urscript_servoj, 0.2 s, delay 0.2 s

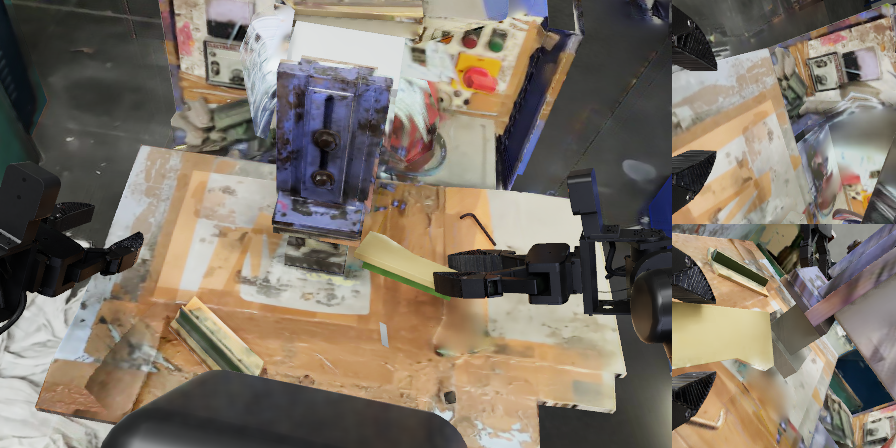R joints -37 -41 26 -87 -38 51 64, 506 -138 103, 11 89 -44, 81 -34 -49, 61. L joints 6 24 16 -136 6 67 -32, 485 315 108, 80 -24 -54, -34 -94 -8, 72. Camera -6 -10 841, 60 3 -80, 15 -99 7
servoj([-0.6471, -0.7131, 0.4465, -1.5105, -0.6641, 0.8943, 1.1136]) # right
rq_move(106) # right
servoj([0.0972, 0.4199, 0.2828, -2.3774, 0.1047, 1.1661, -0.5593]) # left
rq_move(81) # left

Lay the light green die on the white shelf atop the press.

servoj([-0.8899, -0.7090, 0.6033, -1.4677, -0.7305, 1.2496, 1.3646]) # right
rq_move(142) # right
servoj([0.2505, 0.5264, 0.1730, -2.2944, -0.0470, 0.5807, -0.5033]) # left
rq_move(178) # left
